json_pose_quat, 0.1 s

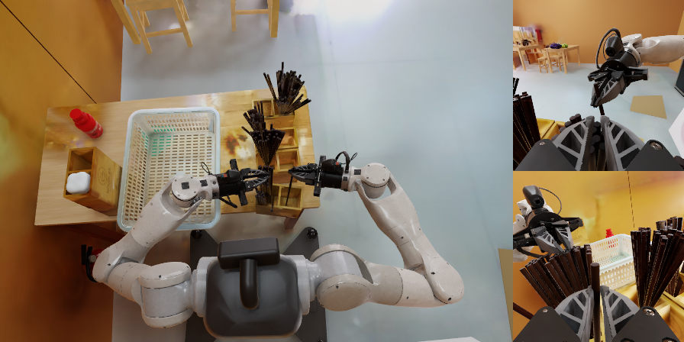R 327 -156 262, 28 94 -21, 92 -33 -22, 7. L 315 -61 296, 17 -96 -24, -99 -17 0, 8. Camera 6 -20 1210, 34 -2 -94, -9 -100 -1
{"right": {"position": [0.327, -0.156, 0.262], "rotation": [0.429, -0.674, -0.390, -0.457], "gripper": 0.007}, "left": {"position": [0.315, -0.061, 0.296], "rotation": [0.394, 0.603, -0.509, 0.472], "gripper": 0.008}}

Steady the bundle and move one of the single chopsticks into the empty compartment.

{"right": {"position": [0.329, -0.157, 0.257], "rotation": [0.425, -0.680, -0.388, -0.455], "gripper": 0.000}, "left": {"position": [0.315, -0.060, 0.291], "rotation": [0.392, 0.608, -0.509, 0.467], "gripper": 0.007}}
